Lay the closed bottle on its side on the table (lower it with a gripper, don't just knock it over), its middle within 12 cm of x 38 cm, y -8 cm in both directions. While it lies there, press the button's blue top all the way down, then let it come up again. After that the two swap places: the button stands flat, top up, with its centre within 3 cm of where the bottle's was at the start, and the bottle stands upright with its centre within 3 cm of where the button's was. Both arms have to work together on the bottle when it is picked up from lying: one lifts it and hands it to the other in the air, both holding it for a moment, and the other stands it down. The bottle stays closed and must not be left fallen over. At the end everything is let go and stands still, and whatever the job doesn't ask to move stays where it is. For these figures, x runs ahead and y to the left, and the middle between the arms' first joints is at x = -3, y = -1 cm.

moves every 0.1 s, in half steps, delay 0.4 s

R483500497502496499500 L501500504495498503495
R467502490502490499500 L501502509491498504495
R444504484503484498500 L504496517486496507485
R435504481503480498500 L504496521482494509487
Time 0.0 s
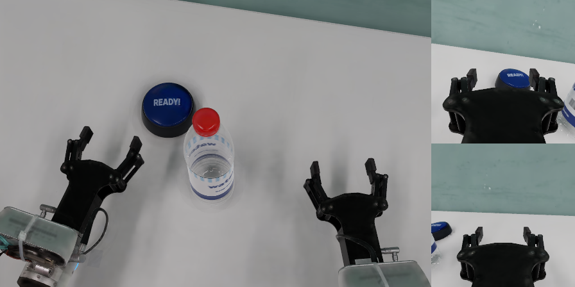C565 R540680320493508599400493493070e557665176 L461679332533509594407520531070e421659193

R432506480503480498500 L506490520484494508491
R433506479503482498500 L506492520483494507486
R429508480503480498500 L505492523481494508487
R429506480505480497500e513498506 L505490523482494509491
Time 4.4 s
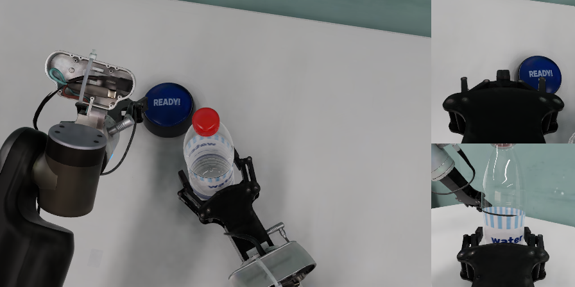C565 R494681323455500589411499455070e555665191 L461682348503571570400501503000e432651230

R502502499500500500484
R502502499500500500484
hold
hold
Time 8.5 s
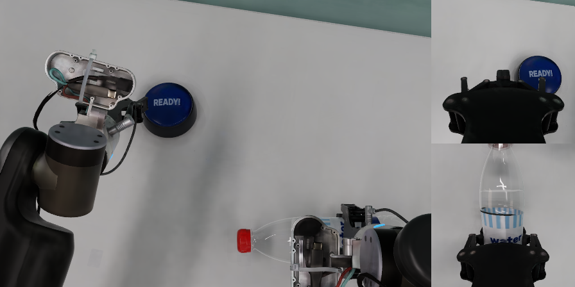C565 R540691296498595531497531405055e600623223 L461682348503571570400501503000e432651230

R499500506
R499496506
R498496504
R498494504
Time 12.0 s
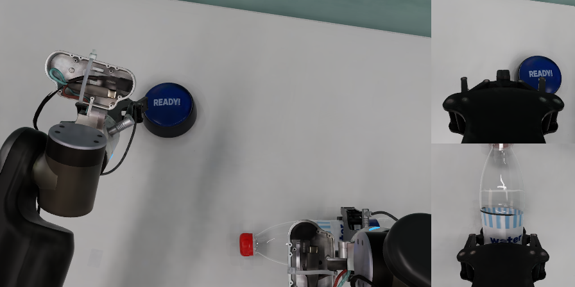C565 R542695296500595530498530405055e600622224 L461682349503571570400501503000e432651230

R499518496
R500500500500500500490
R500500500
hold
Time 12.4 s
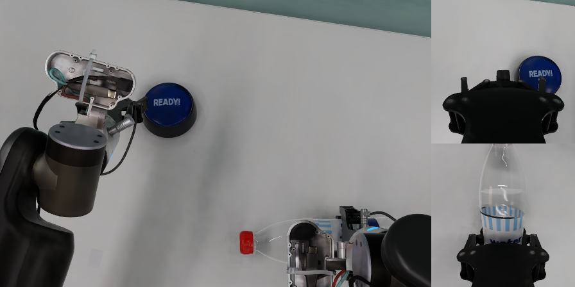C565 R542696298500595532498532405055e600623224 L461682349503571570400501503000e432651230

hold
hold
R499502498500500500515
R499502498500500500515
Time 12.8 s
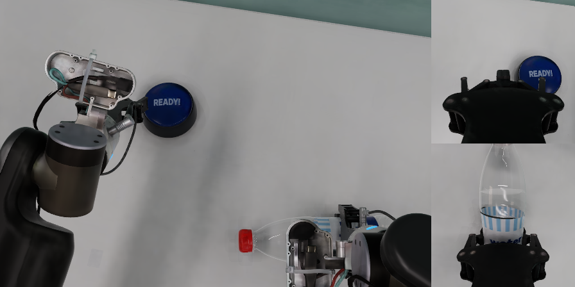C565 R541696298500595532498532405055e599623224 L461682349503571570400501503000e432651230

R501502497500500500512
hold
hold
hold
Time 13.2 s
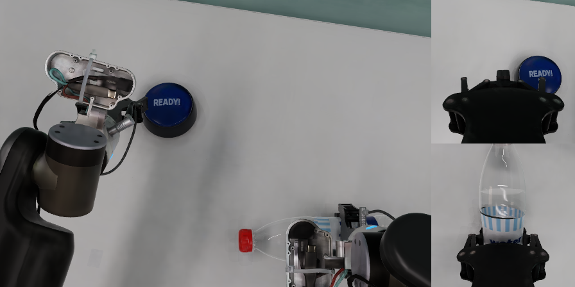C565 R541696298500595532498532405066e599623224 L461682349503571570400501503000e432651230

hold
R501488494
R501472490
R499444484
R500424478499500498500
R499432484
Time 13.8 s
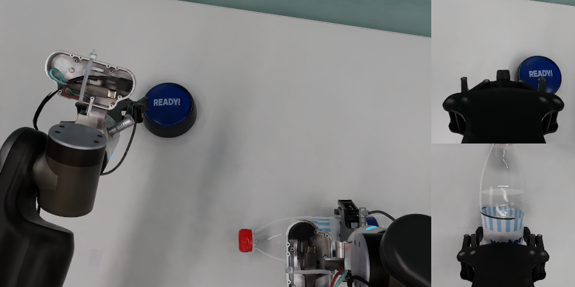C565 R541695297500595532498532405068e600622224 L461682349503571570400501503000e432651230

R500450493
R501476494e508470504
R500490500e504478507
R504498502
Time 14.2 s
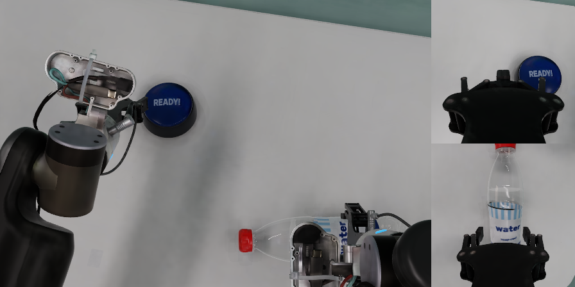C565 R541684293500595531498531405068e602617224 L461682349503571570400501503000e432651230

hold
hold
hold
L512504504
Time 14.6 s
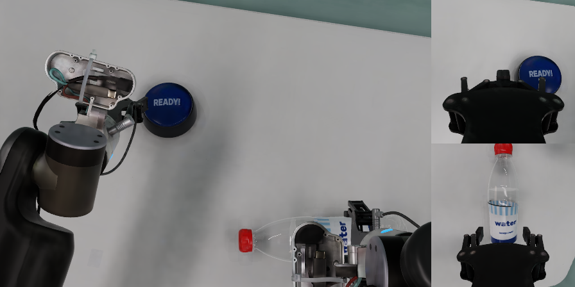C565 R541681293500595531498531405068e603613224 L461682349503571570400501503000e432651230

L524508508
L551514512496500501500
L566518516
L554512512496502501500e522482526
L544518509e514482524
L538520513498500504500
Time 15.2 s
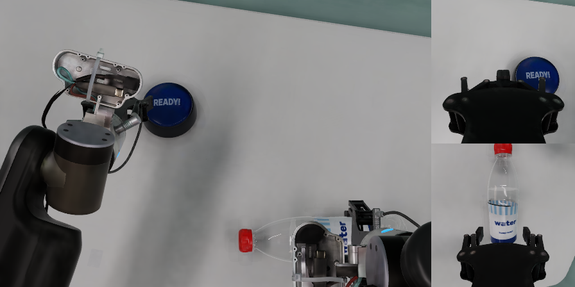C565 R541681293501595531498531405068e603613224 L465684350502572569400500502000e435650232

L544522509
L527522504
L507526500e489494509
L503528498e482496509
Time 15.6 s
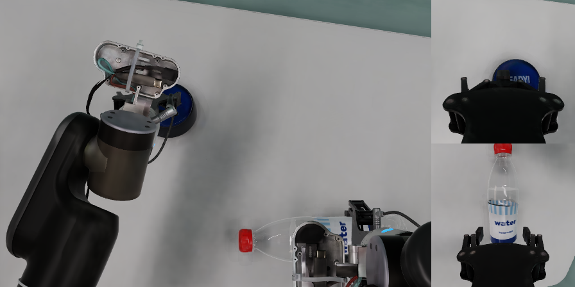C565 R541681293501595531498531405068e603613224 L475687353502574568400500503000e440647236

L497518499
L501512497
L501516494
L500522493
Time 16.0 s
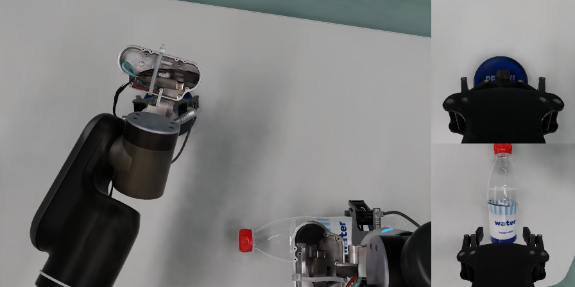C565 R541681293501595531498531405068e603613224 L479692353502574567400500503000e442645238

L501522490e484498506
L501522490e482496505
L499522491
L498522489
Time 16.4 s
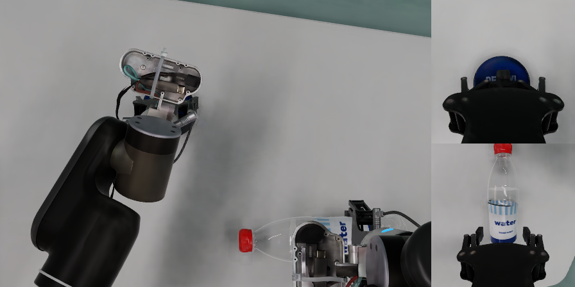C565 R541681293501595531498531405068e603613224 L479693354502573568400500503000e440645238

L498520489
L497520488493500500500
L497520488493500500500
L498520489
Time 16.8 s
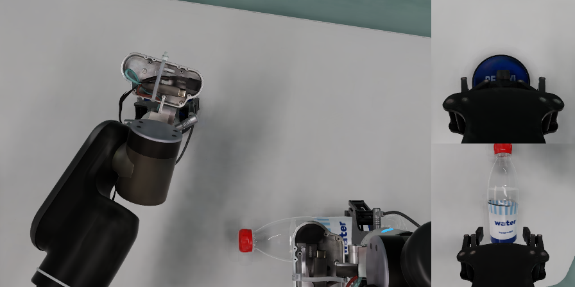C565 R541681293501595531498531405068e603613224 L479693354502572569400500503000e438645239

L498520489
L497520488
L497520488
L498508489
L499496491
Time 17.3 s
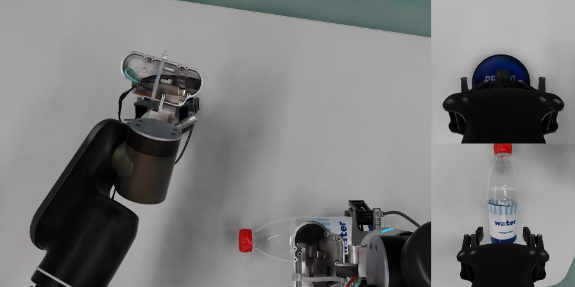C565 R541681293501595531498531405068e603613224 L479693354502573569400500503000e438644239

L499478503497500499540
L501462516500500500540
L502472539500500500540e499464539
L505490554500500500540e505448552
L495506551502500503529
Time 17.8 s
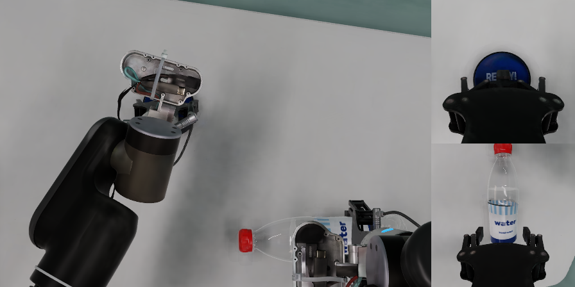C565 R541681293501595531498531405068e603613224 L479692353502574567400500503007e439643241

L498514540501500502516
L503528519
L504534507
L503532491
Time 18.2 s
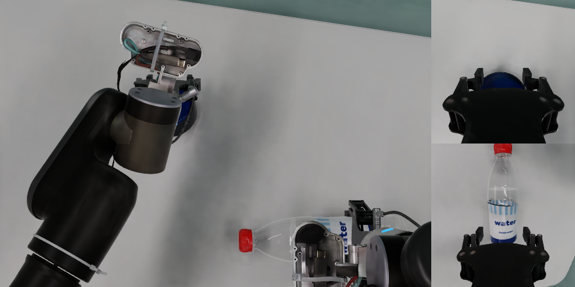C565 R541681293501595531498531405068e603613224 L479689362502574567400500503065e440637247

L502524482
L510512467
L512508456
L525504447e480530473
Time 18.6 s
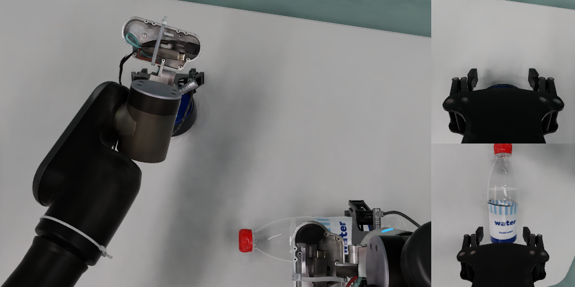C565 R541681293501595531498531405068e603613224 L479695364502574567400500503068e442635249

L528506445e482528473
L530506444
L532506443
L532506440
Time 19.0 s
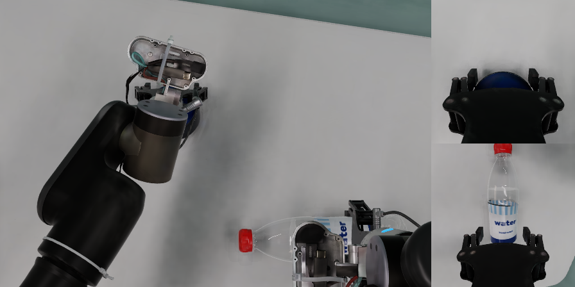C565 R541681293501595531498531405068e603613224 L481696357502574567400501502069e440639244

L535504441
L535504441e494520473
L533504442e492518477
L530504444
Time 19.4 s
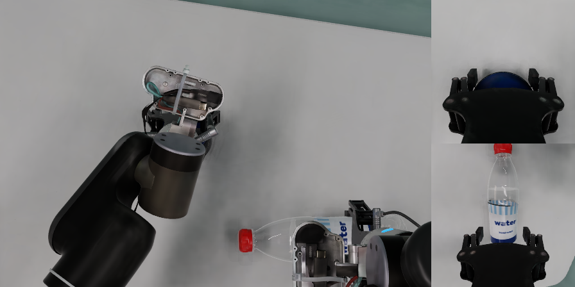C565 R541681293501595531498531405068e603613224 L486696347501574568400499502069e438645239

L530504444
L522504461
L517500479
L511496488e492494510
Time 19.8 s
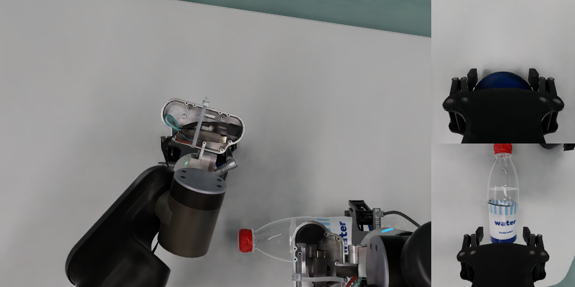C565 R541681293501595531498531405068e603613224 L491696336501574568400499502069e437649233

L511476495e491488518
L504454507
L504444509
L503450505
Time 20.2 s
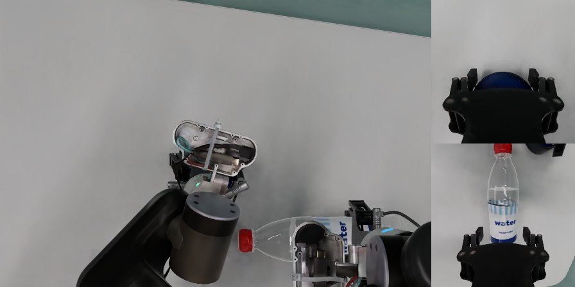C565 R541681293501595531498531405068e603613224 L495696331502574567400501502069e437651231

L506470501e494490513
L504488499e492492513
hold
hold
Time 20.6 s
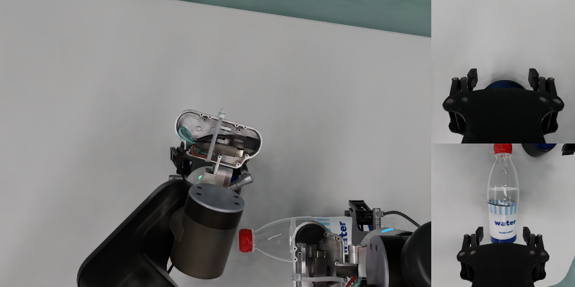C565 R541681293501595531498531405068e603613224 L494687331501574567400499503069e436649233

hold
hold
hold
hold
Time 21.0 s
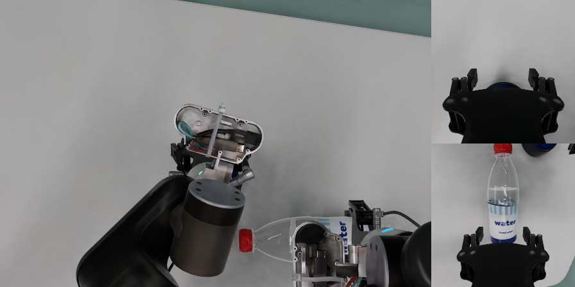C565 R541681293501595531498531405068e604614224 L495686331502574567400500503069e434648234

R507514503 L487490499503502498500
R514528507 L474482498508506497500
R518546509 L455474494514510496500
R518554512 L444466492518512495500
R514554510 L444466492517510496500e404486482
R506542508e493508504 L447466489516512494500e405480479
R497532507e493506507 L445464489518514495500
R498526508 L440466489518512495500
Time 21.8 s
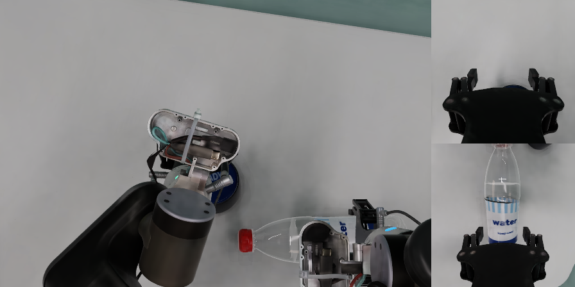C565 R545688295501595532498532405068e603616223 L487680331509567574400503509069e423648231

R498516504498498501469 L447470489516510494500
R497506499498498501469 L454474492512508497500
R496502498498498501479 L462478494511508498500
R496504498500498500484 L469482497511506498500
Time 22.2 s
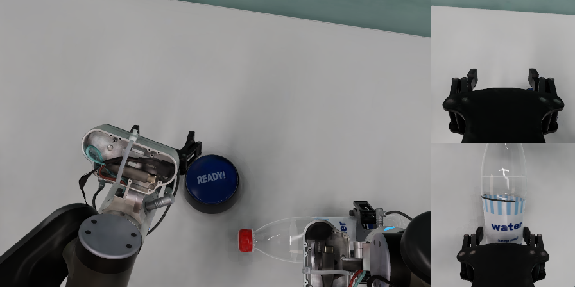C565 R546695297501595532498532405068e603618223 L476672330518557580402505518069e405644227

R496504498500500500484 L473488496506504498500
R498504497499500498484 L482494495503502498500
R497504495 L486492497504502499500
R497504495 L486494497504504499500
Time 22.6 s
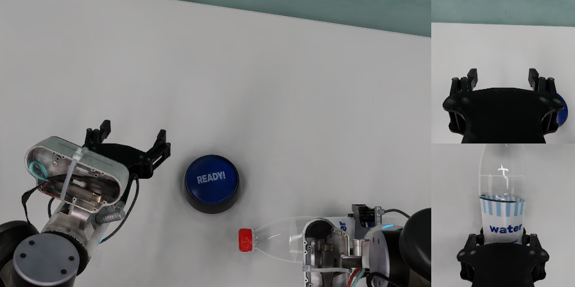C565 R546695298500595531498531405055e602618223 L468667329524549584403506524069e393639222

R498502497 L484492498
R498502497 L484494498504502499500
R497504495 L489492498
R495504496 L489498498
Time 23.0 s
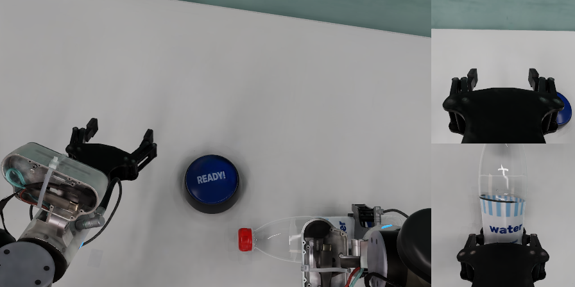C565 R546695298501595532498532405055e602618224 L466665328527546585404506527069e389636219

R496504498 L496498501
R496504498
R498502497
R498502497
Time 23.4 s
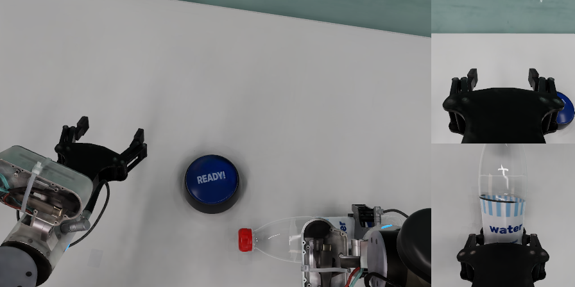C565 R546695298501595531498531405055e602618224 L463664328527544585404506528069e386634218

R498504497
R496504498
R496502498
R498502497
R496484498499498503490 L502498499505504497500
R494466499 L503496501509506496500
R482452512506504516490 L500496500517510496500
R470446527513508527490 L504492499523516495500
R464452533514510532490 L502496496523516495500
R459460532512510533490 L503496498523516495500
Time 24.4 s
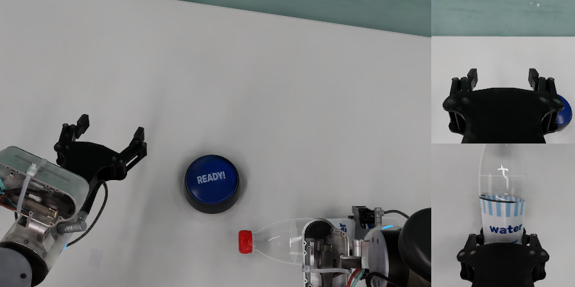C565 R546694296500596529498529404055e603618223 L464663328530540586405507530069e385633216

R452466536513510534490 L503496498522516493500
R453474538513510534490 L502496499520514494500
R449480539512510533490 L504498499518512495500
R444480542512510533490 L507498500517512496500
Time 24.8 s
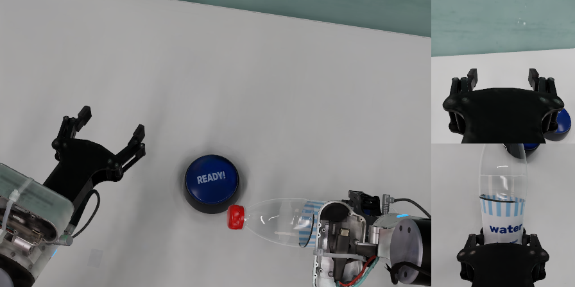C565 R539685302483591537485535408055e604620220 L465659329542523588410505542069e382632214

R442480543512510536490 L510500501514510496500
R446480541513510537490 L508498502512508497500
R446480541514510536490 L511498502508506497500
R446480541513510534490 L512496504506504498500
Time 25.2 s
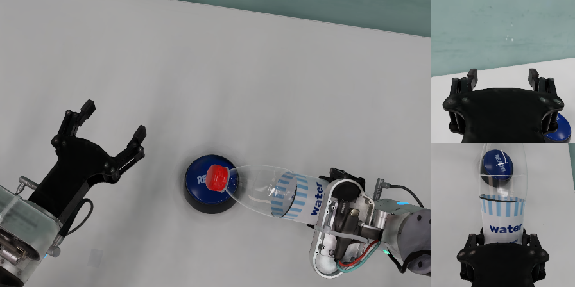C565 R529682309466582546469537412055e602627217 L466657329552508585414502552069e382632213

R443480540512510536490 L516496502506502498500
R446478541513510537490 L516498502
R446478541513512537490 L517500503
R447480540513512537490 L515498504
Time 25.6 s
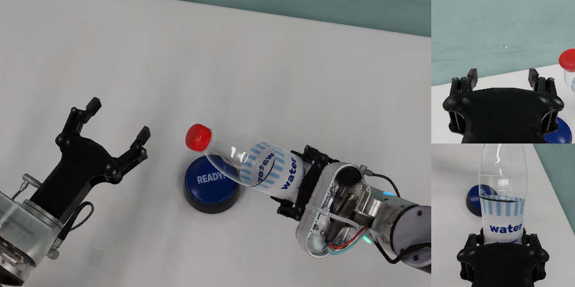C565 R519679318452567556454535418055e597635216 L468657329555501583417501555069e384634213

R444478539513510537490 L517498503
R447478540513510537490 L517498503
R447476543513512537490 L517498503
R447478540513512537490 L514498503
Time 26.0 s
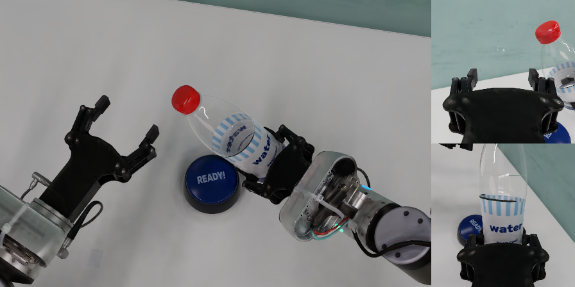C565 R508676326442549565440528425055e589643215 L471657329556500583417500556069e386635214

R446478538512510536490 L516498502
R454480535509510532490 L514500503
R469482525507506522490 L511500502
R476484521507504517490 L508500502
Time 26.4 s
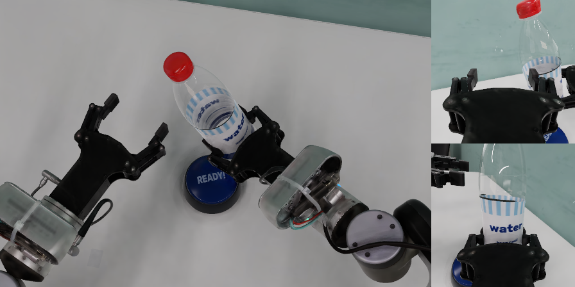C565 R498672334438527573428518433055e578650215 L474657330556500583417500556069e387636215

R476482521507506517490e458510506 L508498502
R474478519507506517490e458508506 L508498502
R479480516507504514490 L507498503
R487484513505502511490 L506498501
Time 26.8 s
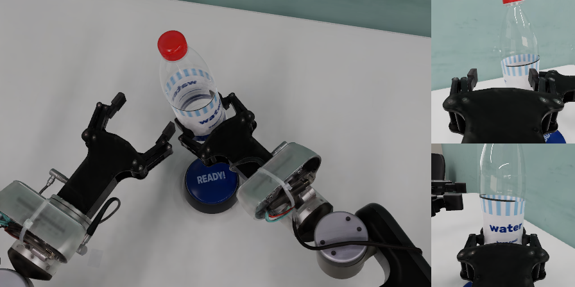C565 R491671339438514577423509437055e568653217 L476657330556500583417500556069e388637216

R489484509504502509490 L506498501
R488480511506502508490 L506498501
R486480512506502508490 L507498500
R484480513506502508490 L506500501
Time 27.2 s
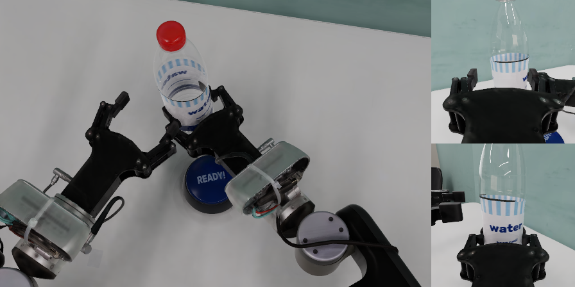C565 R487671342440507579421503439055e562654218 L476657330556500583417500556069e389638216

R488478511506502508490 L506500501
R493480507504500507490
R498482504
R498482504
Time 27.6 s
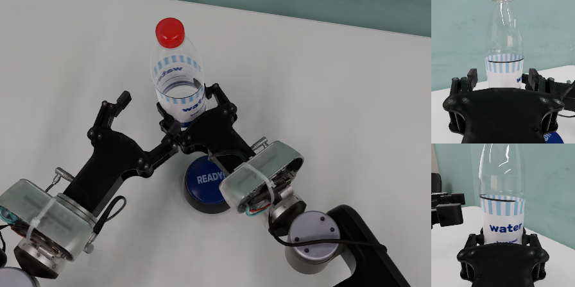C565 R485670343440503580420501440055e559654219 L477657331556500583417500556069e389638217

R497482502
R497482502
R497482502
R497482502
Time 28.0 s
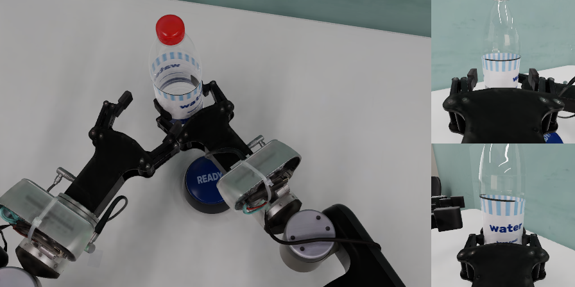C565 R485670344441502580420500441055e558654220 L477657331556500583417500556069e389638217

R497482502
R496486501
R496490501
R498494501
R500496500
hold
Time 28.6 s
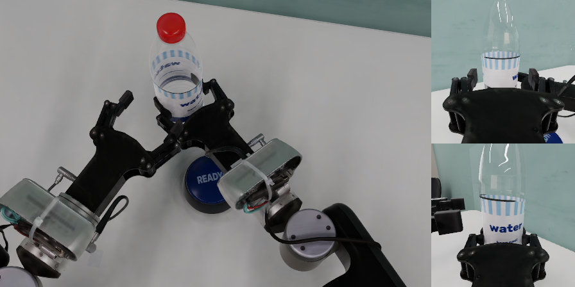C565 R484668344440501580420500440055e558654220 L478657331556500583417500556069e390638217

hold
L509502521
L517504539
L513500530
L512500526
L517502525
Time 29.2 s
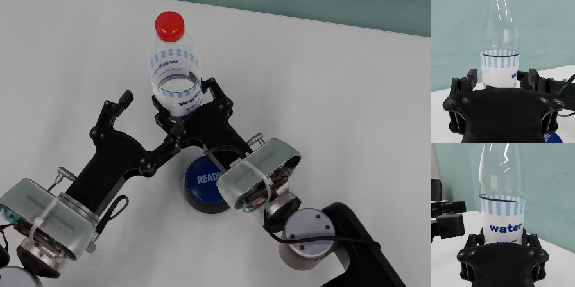C565 R484668344440500580420500440055e558654220 L478657332555500583417500555069e391639218

L519500526
L514500522
L511500517
L508500512
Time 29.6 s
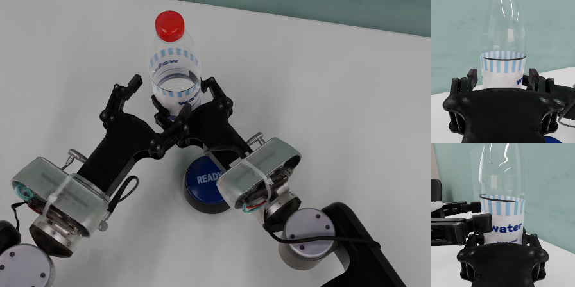C565 R484668344440500580420500440055e558654220 L481657338555500583417500555069e395640222

L507500510
L508500512
L509500511
L509500511
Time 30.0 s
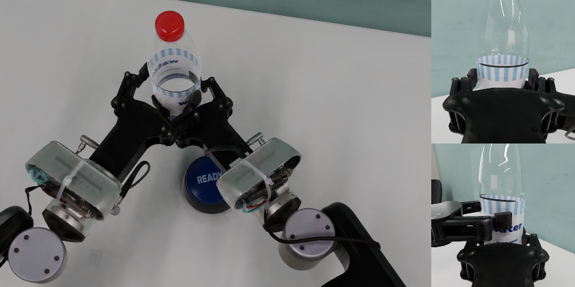C565 R484668344440500580420500440055e558654220 L484657342555500583417500555069e398641225

L504500507500502500469
L501500502500502500469
L502500499500500500478
L500500500500500500481
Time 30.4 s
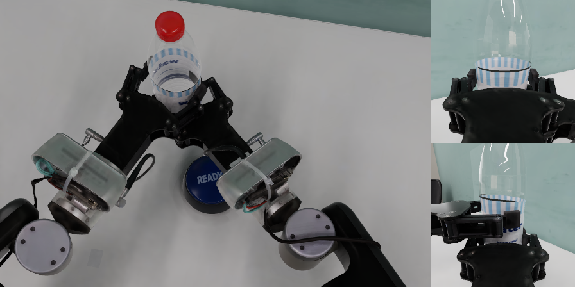C565 R484668344440500580420500440055e558654220 L485657344555500583417500555069e400641226

L500500500500500500481
L500500500500500500481
hold
hold
